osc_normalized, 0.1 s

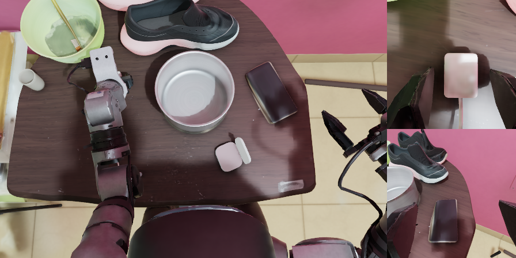R 236 -273 209, 87 39 -29, 40 -91 -2, 80. L 392 179 17, 55 9 -83, 16 -99 -1, 53. Camera 111 12 743, 19 -2 -98, -9 -100 0

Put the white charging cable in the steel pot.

[0.000, 0.000, 0.000, 0.000, 0.000, 0.000, -1.00, -0.001, -0.003, 0.005, 0.000, 0.000, 0.000, -0.30]
